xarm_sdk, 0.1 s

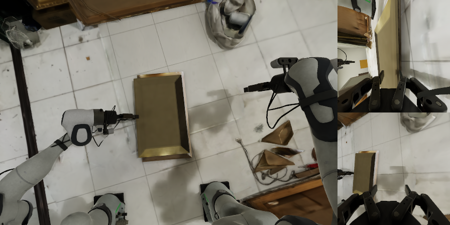R 540 -479 260, 13 35 -93, 10 -93 -34, 88. L 489 113 59, -2 -84 -54, 2 53 -84, 50. Camera 380 -66 963, 13 -2 -99, -10 -99 1
right.set_servo_cartesian([540.4, -479.0, 260.1, -159.6, -8.9, 2.7])
right.set_gripper_position(850)
left.set_servo_cartesian([489.1, 112.9, 59.0, -122.4, 0.4, 178.2])
left.set_gripper_position(487)

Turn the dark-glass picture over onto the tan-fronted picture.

right.set_servo_cartesian([540.3, -478.7, 260.1, -159.6, -8.9, 2.6])
left.set_servo_cartesian([489.9, 92.2, 60.2, -122.8, -0.2, 179.4])
left.set_gripper_position(485)
